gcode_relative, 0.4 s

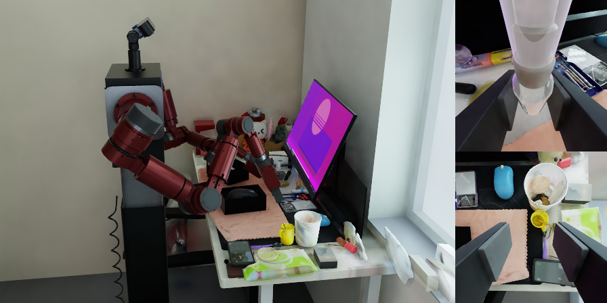R 459 -297 175, 40 0 -91, 1 -100 0, 45. L 562 106 68, 81 -29 -52, -35 -94 -2, 27. Camera 79 -1767 882, 13 93 -34, 99 -14 0

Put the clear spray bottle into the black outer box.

T1 G91 G1 X0.0 Y0.0 Z0.0 A0.0 B0.0 C0.0 S44.5
T2 G91 G1 X-49.2 Y46.6 Z41.4 A12.6 B17.5 C-6.6 S13.8
